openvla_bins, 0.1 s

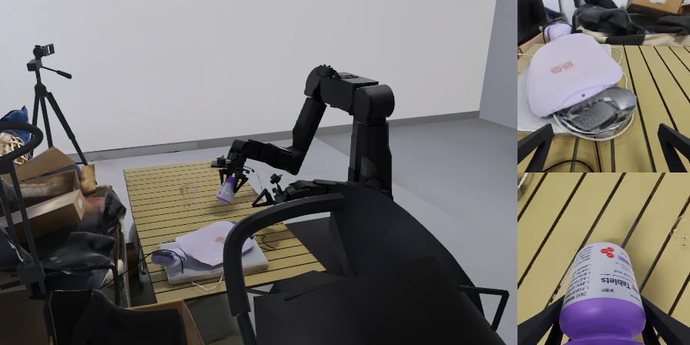R -116 62 1924, -29 96 -3, -76 -21 61, 62. L 5 134 1705, -89 41 -19, -35 -35 87, 99. Camera 814, 0 -94 -34

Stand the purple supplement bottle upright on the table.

132 129 124 132 131 121 55 128 128 128 128 128 128 253
